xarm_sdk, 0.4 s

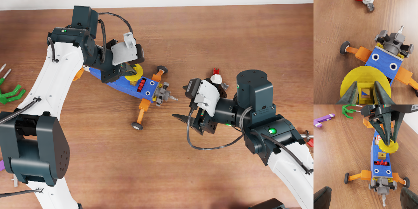R 279 -46 242, 39 80 -44, 92 -39 11, 72. L 413 84 169, 11 -64 -76, -99 -12 -5, 18. Camera 24 20 904, 36 0 -93, -3 -100 -1
right.set_servo_cartesian([279.3, -46.1, 241.9, 166.2, -62.8, 79.4])
right.set_gripper_position(646)
left.set_servo_cartesian([413.0, 84.1, 169.2, -176.6, -40.7, -85.5])
left.set_gripper_position(159)

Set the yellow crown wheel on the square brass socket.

right.set_servo_cartesian([279.3, -46.1, 241.9, 166.4, -62.6, 79.2])
right.set_gripper_position(648)
left.set_servo_cartesian([408.3, 83.5, 149.4, -179.3, -39.4, -83.8])
left.set_gripper_position(0)
